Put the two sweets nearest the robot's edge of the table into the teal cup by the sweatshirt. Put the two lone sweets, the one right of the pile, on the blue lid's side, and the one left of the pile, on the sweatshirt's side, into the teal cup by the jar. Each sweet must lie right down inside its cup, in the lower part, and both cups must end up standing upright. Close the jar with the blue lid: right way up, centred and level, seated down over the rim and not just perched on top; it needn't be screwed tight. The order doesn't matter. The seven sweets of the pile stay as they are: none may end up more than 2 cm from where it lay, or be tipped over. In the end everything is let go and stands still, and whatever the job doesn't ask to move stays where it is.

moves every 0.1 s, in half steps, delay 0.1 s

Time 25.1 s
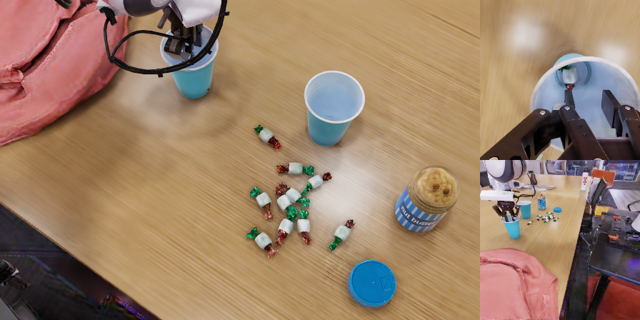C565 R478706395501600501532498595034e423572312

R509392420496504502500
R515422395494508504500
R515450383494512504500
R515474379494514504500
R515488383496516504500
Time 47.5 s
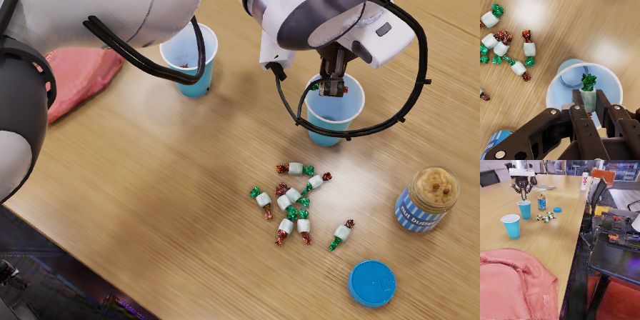C565 R531695368500600503508497600018e445580299

R516508497492482500490
R516508495492482500490
R518508495492480500490
R518510493494480500490
R512506493494486500490
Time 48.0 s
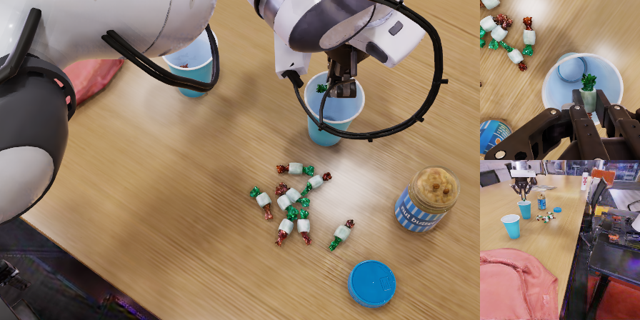C565 R534697369500600503497497600018e447583299

R506504492492492500490
R502500492492496500490
R498498494492496500490
R498496494492498502490
R498496492492498502490
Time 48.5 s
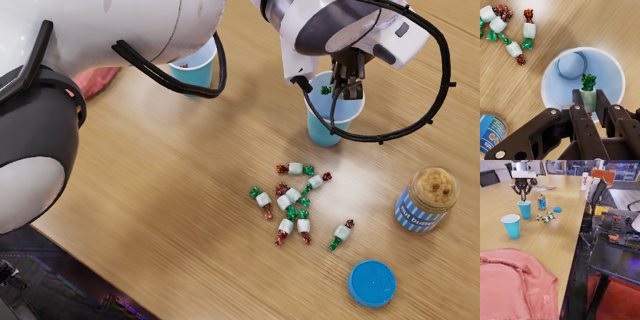C565 R535697369500600503494497600018e448585299

R498498492492498500490
R498498490492498500490
R498500490492498500490
R498498490492498500490
R498498490492498500490
R498498490492498500490
R498498490492498500490
R498498490492498500490
R498498494494500500490
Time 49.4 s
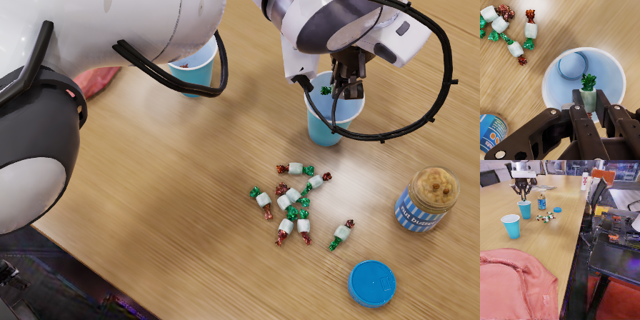C565 R535697368500600501493498600018e448585299

hold
hold
hold
hold
R498514502
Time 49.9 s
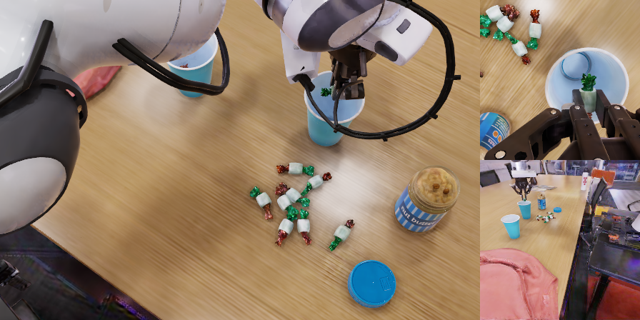C565 R535697368499600500493500600018e448586299

R498528504
R498540506
R502548508
R504536508
R508532508
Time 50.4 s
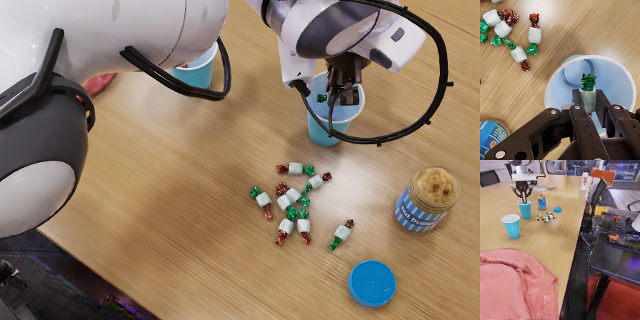C565 R534703368498600499493501600018e448589300

R508526508
R510520508
R510520508
R510520508
R510520508
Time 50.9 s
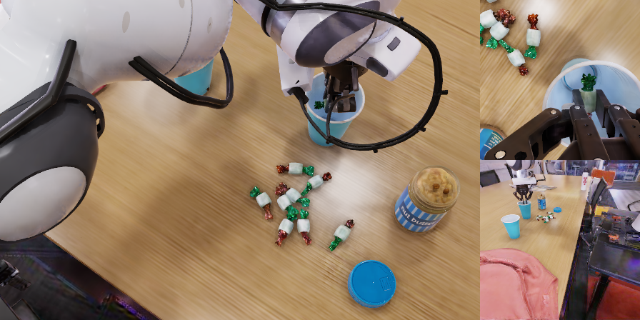C565 R534707368497600498493501600018e449593301

R510518508
R510518508
R510518508
R510514508
R510510508
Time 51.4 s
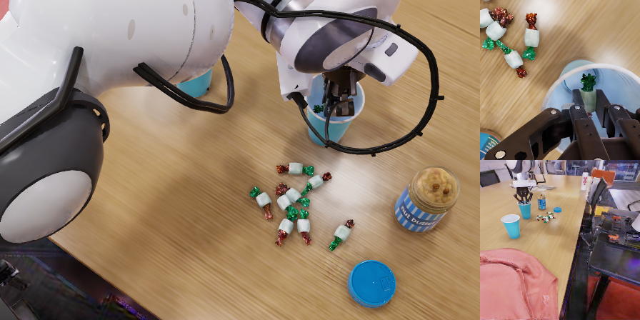C565 R534710368498600498493502600018e449595301

R510504508
R510502508
R508500506
R508502506
R508502506
R508502506
R508502506
R508502506
R508502506
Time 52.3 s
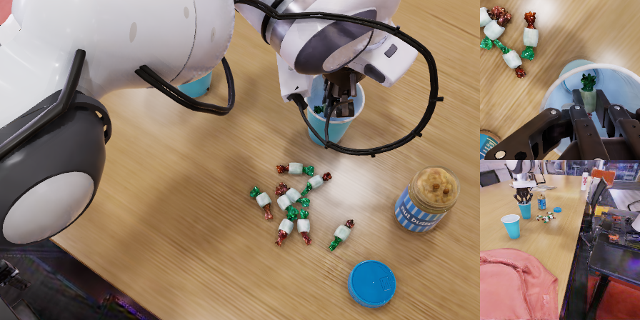C565 R534711368498600499493501600018e449595301

R506502504
hold
hold
hold
hold
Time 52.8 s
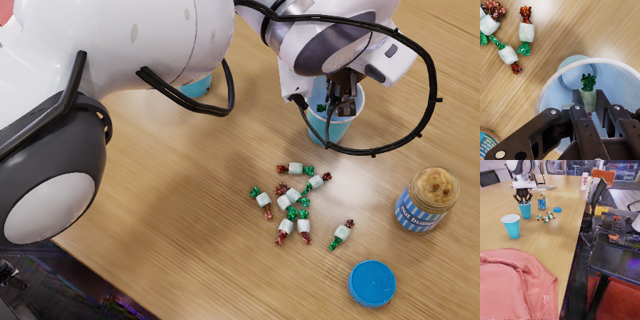C565 R535711369500600500494500600018e450596301

hold
R496500498500500500516
R496500498500500500516
R496500498500500500516
R496500498500500500508
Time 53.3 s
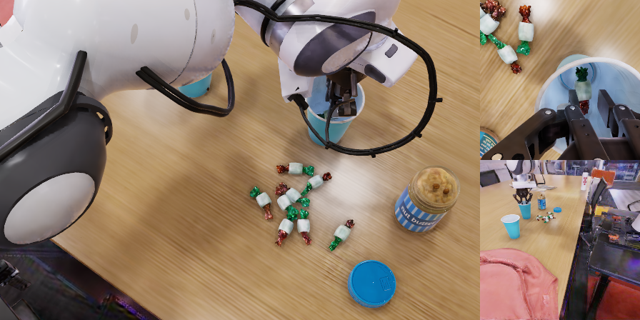C565 R536711369500600500494500600034e449596301

R496480498
R496460498
R494426490
R493396482
R490394456498494504500
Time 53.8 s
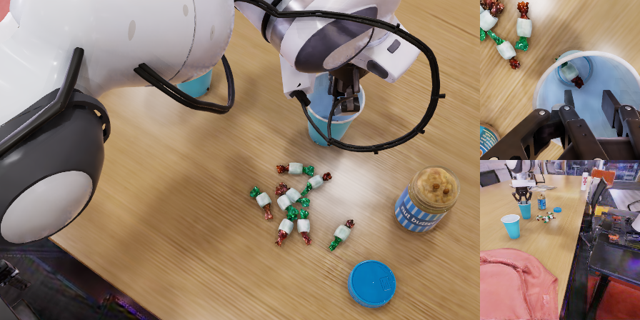C565 R537706370502600502494498600034e449592300

R485404429496486506500
R480436401494474506500
R477466387494466508500
R475492385496460506500
R477506391498456504500
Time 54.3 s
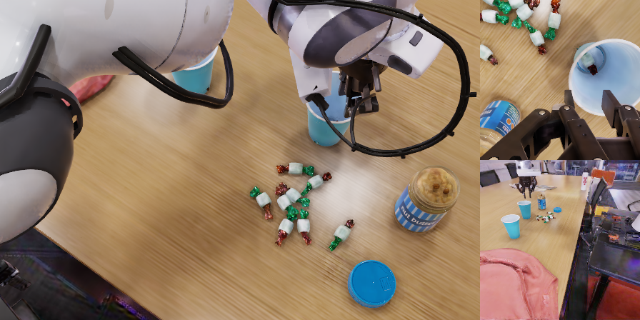C565 R539696357501600500482500598034e449580295

R477516395500454504500
R476520399500454504500
R478522403500454504500
R480522405502454502500
R481510433502466502500
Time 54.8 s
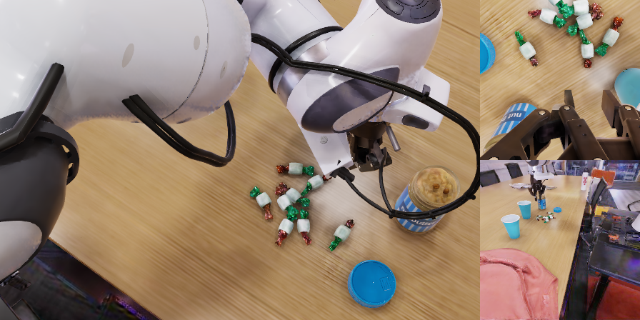C565 R538703339500600499457501590034e451575288

R483512437502466502500
R485514437500462502500
R485520437500458502500
R487522439502458502500
R488514453502466500500
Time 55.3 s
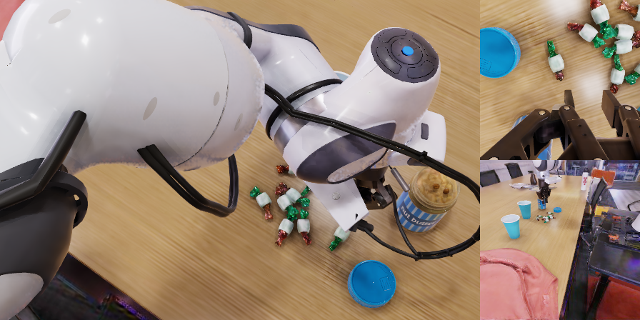C565 R537709328500600499439501579034e453574283

R492514464502470500500
R491514474502470500500
R493514480502472500500
R495512482502476502500
R497514486500480502500
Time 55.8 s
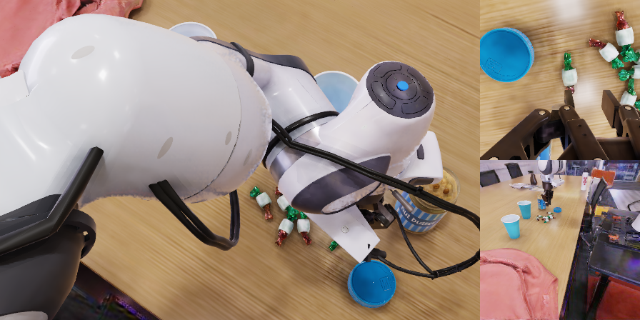C565 R536713323500600499428500569034e455575280

R498516490500484500500
R500518492502486500500
R500520494502486500500
R500518494502486500500
R502512494502490500500
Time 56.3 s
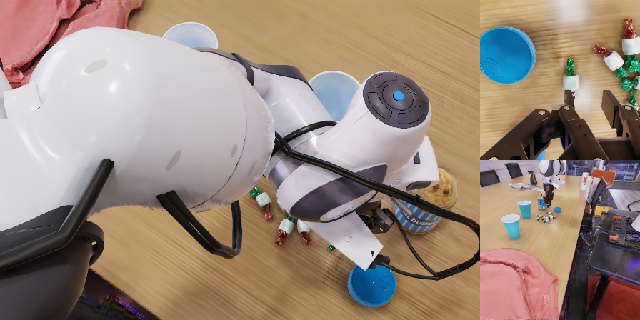C565 R536716322500600499423500564034e456576279

R502506494502492500500
R504502496502494500500
R504500496500494500500
R504500496500494500500
R504500496500494500500
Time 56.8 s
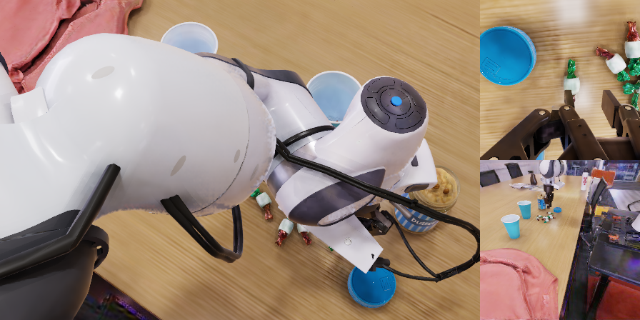C565 R536717322500600499423501563034e456577279

R504500496
R504500496
R504500496
R504500496
R502500498
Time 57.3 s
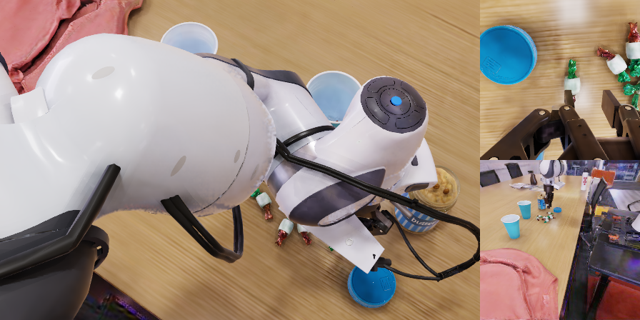C565 R536717322500600499422501562034e456577279

hold
hold
hold
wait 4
R504506498500488500500
R508510500500476500500
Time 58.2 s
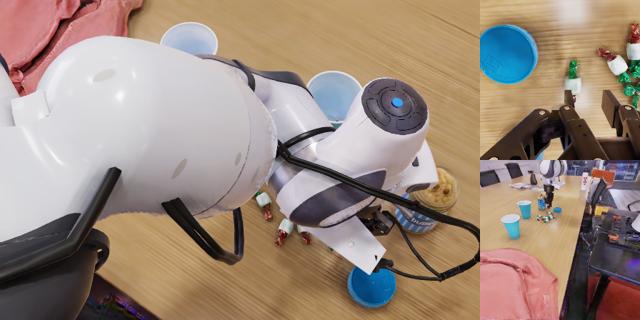C565 R536717322500600499420501560034e457577279

R510516500502468500500
R512520501502464500500
R514522501500462500500
R514522503500462500500
R512526505500472500500
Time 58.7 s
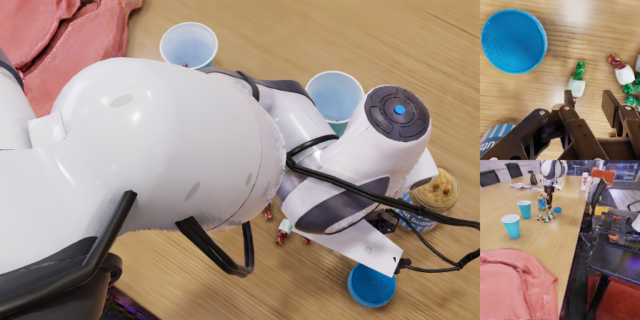C565 R537720321500600499409500540034e458579277

R508532506500484500500
R506536504500492500500
R506536504
R506528506
R508524506
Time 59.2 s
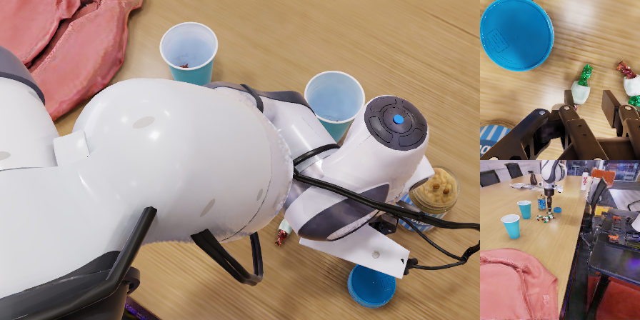C565 R537725321499600499406500534034e460583277

R508520504
R508520504
R506518504
R506518504
R506520504
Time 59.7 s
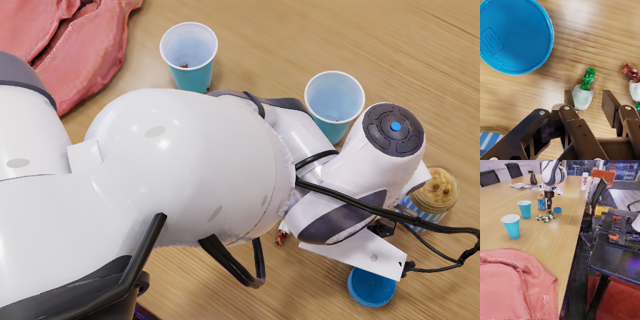C565 R537729321499600500406500534034e461586277

R506516504
R508510504
R508506502
R506502502
R506502502
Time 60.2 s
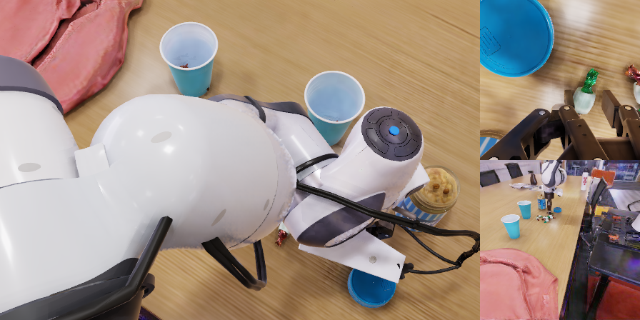C565 R538730321499600500406500534034e462588277

R504502502
R504502502
R504502502
R504502502
R504502502
R504502502
R504502502
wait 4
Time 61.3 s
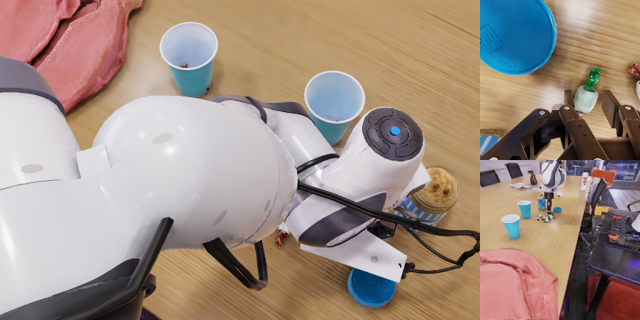C565 R538731321500600500406500534034e462588277

hold
R500500500500500500466
R500500498500500500466
R500500498500500500470
R500500498500500500479
R500482498500502500480
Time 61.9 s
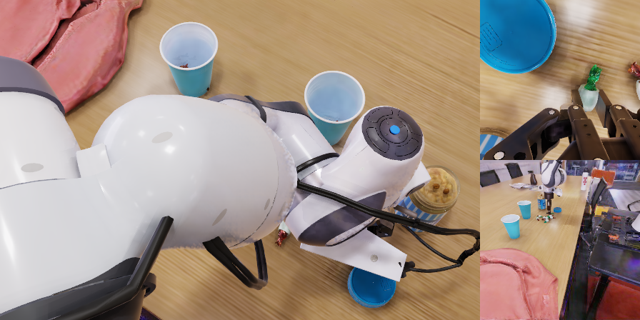C565 R538731322500600500406500534021e461588278

R500462498500502500480
R498424504
R496390508
R487364527
R472350543498506506490
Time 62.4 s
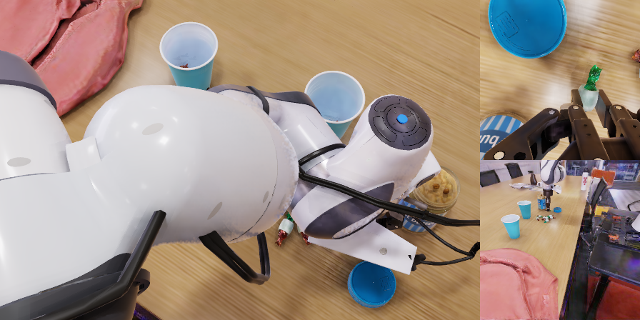C565 R543721324503600501406503533020e460584278

R459362560498512508490
R453380570498518508490
R453406574498520508490
R459424576498522508490
R467440575498522508490
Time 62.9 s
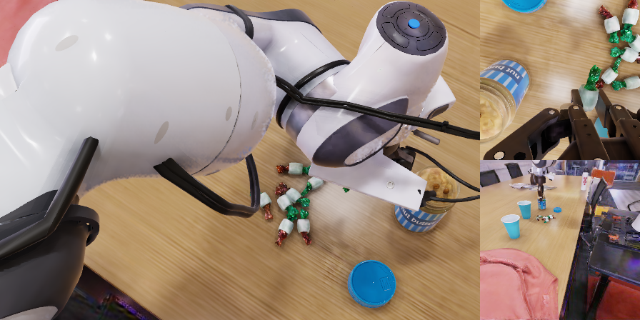C565 R540701339503600500408503538020e454574282

R475448575500524508490
R479458577500524508490
R483466577500524506490
R484482581498524506490
R488498584498524506490
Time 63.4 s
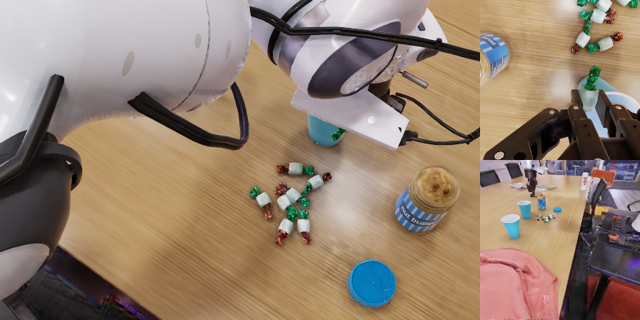C565 R537692355502600501412502548020e451576288

R491520576498522506490
R495538566498522506490
R498548546498524506490
R501552530500524506490
R503550516500524506490
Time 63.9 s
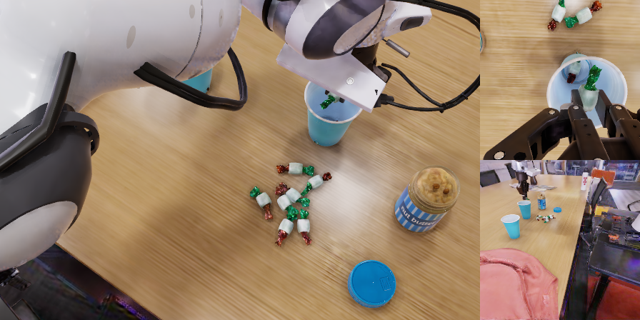C565 R535698367502600500417501556020e451584294

R504546510500524504490
R502530506500518504490
R502526506500518504490
R500522506500516502490
R500522504500516502490
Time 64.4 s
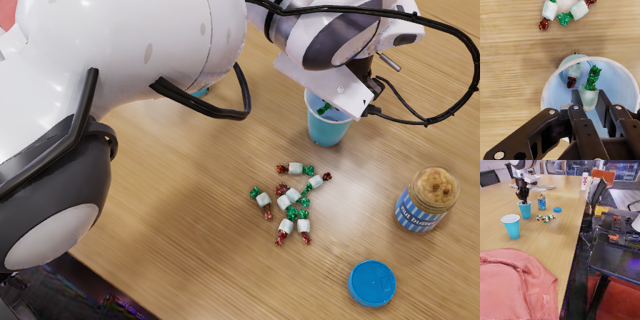C565 R535706368501600500422501563020e452591296

R500516504500514502490
R500516504500514502490
R502514504502512502490
R502516504502512502490
R502518504502512502490
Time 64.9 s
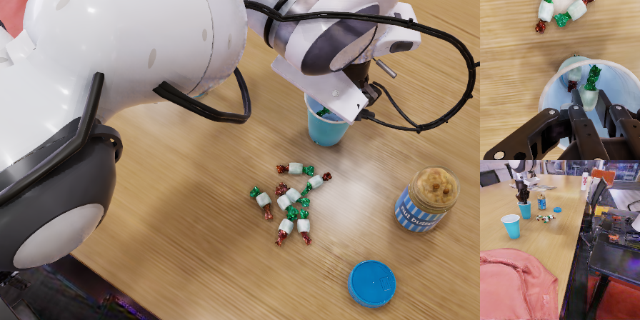C565 R535709368500600499424501565020e452593297

R502516504502510502490
R502512504502510502490
R502506504502508500490
R502502504502508500490
R500498504502508500490
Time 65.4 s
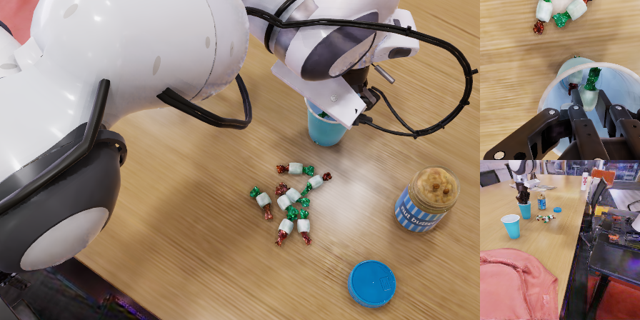C565 R535711368500600499425501566020e452595297

R500498502500508502490
R500498502500508502490
R500498500500508502490
R498500500500508502490
R498500500500508502490
R498500500500508502490
R498500500500508502514
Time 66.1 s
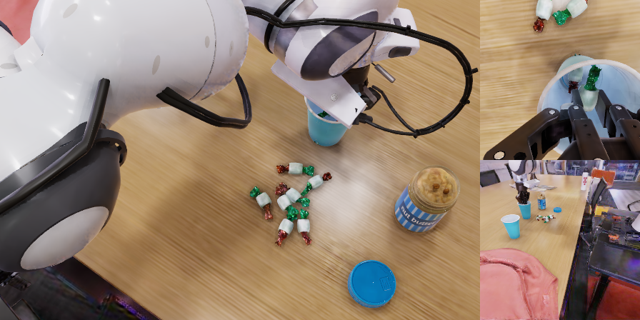C565 R535711369501600499425501566020e452595298

R498500500500508502514
R498500500500508502514
R498498500500506502506
R498478500
R498458498
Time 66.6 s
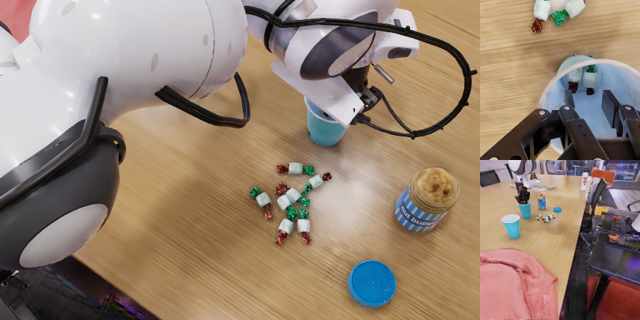C565 R536711369501600500427501569034e452595298

R499426486
R497398472
R496396444498504504500
R494408418500506504500
R483438421500504506500
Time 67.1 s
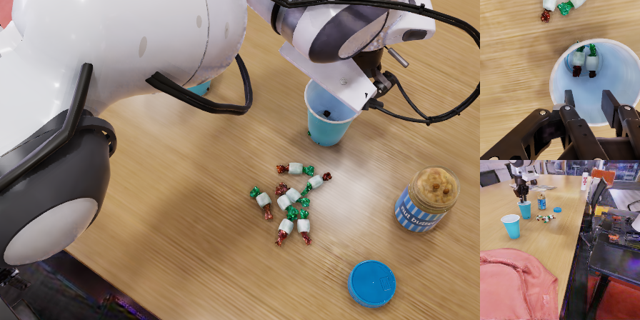C565 R540698367503600501429502570033e452589296

R482464407500508504500
R482480405502510502500
R484492397504512498500
R487496391506516496500
R485498389506516496500
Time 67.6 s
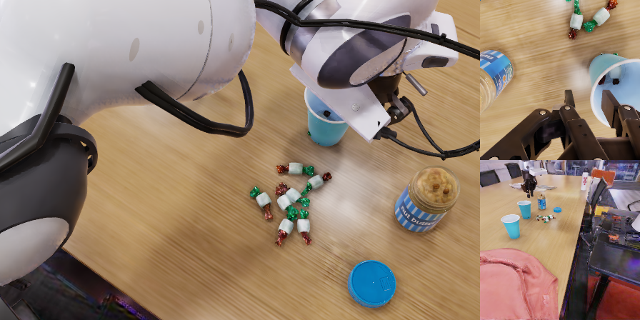C565 R543696352505600502435502576033e452579290

R483500389506518496500
R481502393506518496500
R481504395506518496500
R480506397506518496500
R480508399506518496500
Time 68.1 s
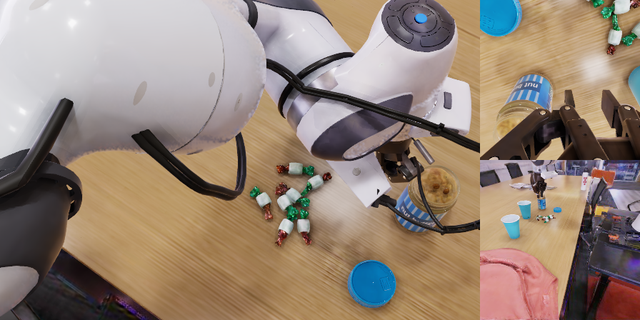C565 R547700334510599504445502583033e452573283

R480510399506518494500
R482512401506518494500
R477504431504512496500
R477504433504512498500
R479506435506514498500
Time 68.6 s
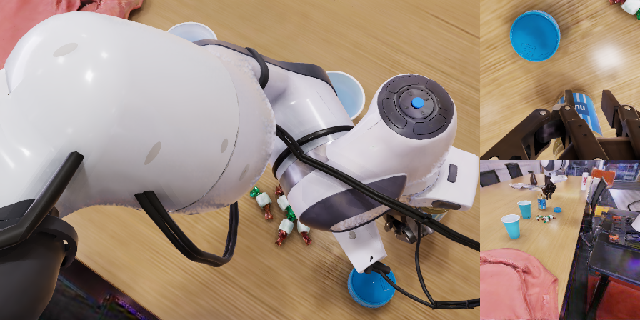C565 R550705317515599505454503589033e454571278

R476502445506510498500
R478504443506510498500
R478504449504508498500
R478506455504508498500
R480504461504506498500
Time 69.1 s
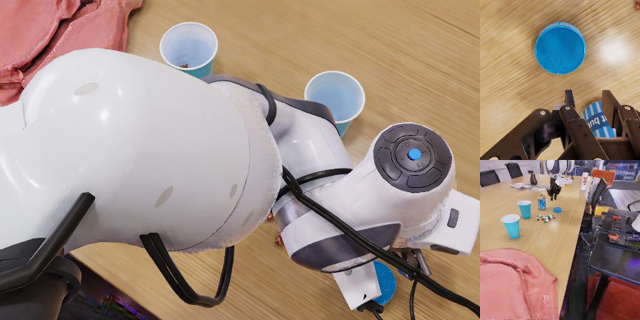C565 R551708307517598505461502592033e455571275

R477502471
R479504477504502500500
R479506483
R479508487504502500500
R480512489
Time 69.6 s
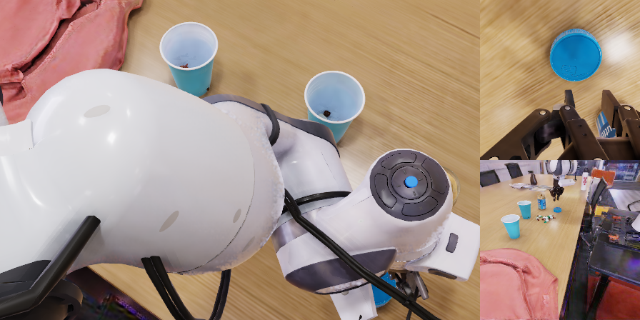C565 R551710303518598505465501594033e456571273

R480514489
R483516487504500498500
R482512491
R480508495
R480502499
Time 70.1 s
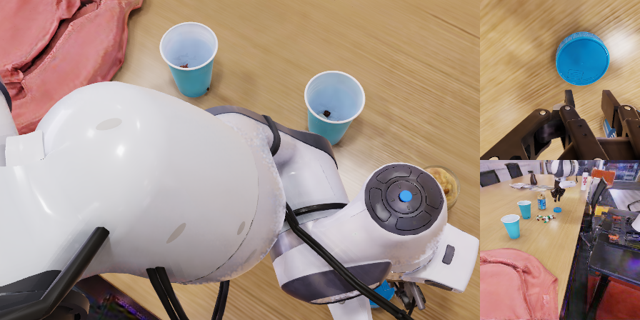C565 R552712301520598506466501594033e457572272

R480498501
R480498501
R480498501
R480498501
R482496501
